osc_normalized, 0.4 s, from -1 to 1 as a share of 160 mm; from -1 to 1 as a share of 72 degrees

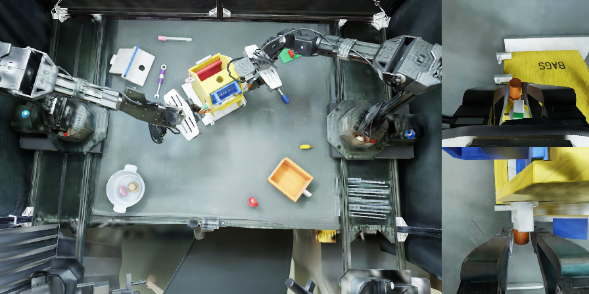R 116 -98 115, -28 39 -88, 85 52 -4, 15. L 23 52 118, 28 -40 -87, 85 52 4, 14. Camera -267 -11 1064, 19 0 -98, 2 -100 1

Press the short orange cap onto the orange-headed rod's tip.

[-0.005, -0.008, -0.013, -0.001, 0.002, -0.001, 0.16, 0.000, 0.000, 0.000, 0.000, 0.000, 0.000, 1.00]
